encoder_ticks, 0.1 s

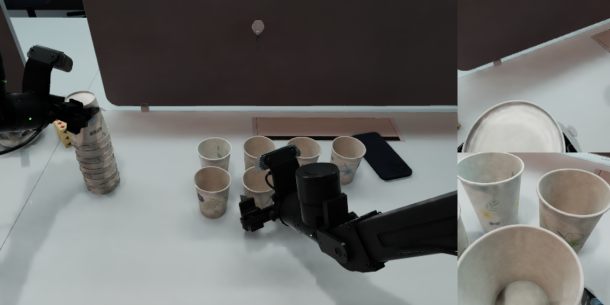R joints 28 109 55 33 1 -2, 461 -56 61, 80 42 -42, 46 -89 0, 86. L joints 7 106 86 -8 33 18, 546 279 196, 79 -44 -43, -49 -87 0, 56. Camera -34 11 583, 76 0 -65, 0 -100 0
2363,3291,2670,2421,2058,2024,86,2130,3249,3029,1960,2418,2257,56

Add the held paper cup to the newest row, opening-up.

2367,3221,2643,2377,2063,2028,87,2128,3236,3105,1873,2412,2253,49
